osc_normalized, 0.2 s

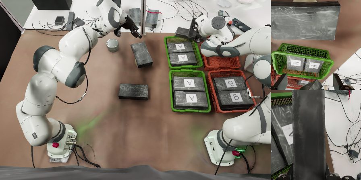R 718 -392 249, 59 -2 -81, 79 -20 58, 49. L 676 30 291, 16 -60 -78, 95 30 -4, 80. Camera -171 12 1095, 44 3 -90, 4 -100 -1

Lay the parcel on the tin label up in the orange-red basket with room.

[0.003, -0.182, -0.011, -0.005, 0.042, 0.031, 0.79, 0.001, 0.080, -0.038, -0.084, 0.182, 0.100, -0.81]
